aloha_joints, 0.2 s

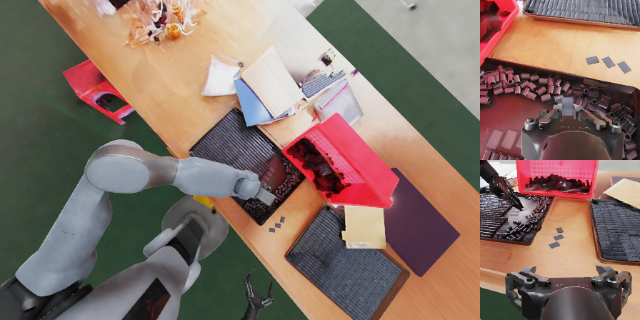R joints -117 70 69 135 26 -29 -29, 299 -329 105, 78 22 -59, 26 -96 -1, 103. L joints 140 75 -80 -77 -91 22 17, 562 -93 65, 16 -51 -84, -96 -28 -1, 20. Camera 516 109 829, 7 6 -100, 76 -65 1
[2.444, 1.302, -1.405, -1.347, -1.591, 0.376, 0.304, 0.19, -2.050, 1.227, 1.199, 2.357, 0.452, -0.514, -0.514, 1.00]

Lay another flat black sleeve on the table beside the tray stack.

[2.477, 1.357, -1.454, -1.312, -1.640, 0.373, 0.242, 0.16, -2.050, 1.227, 1.199, 2.357, 0.452, -0.514, -0.514, 1.00]
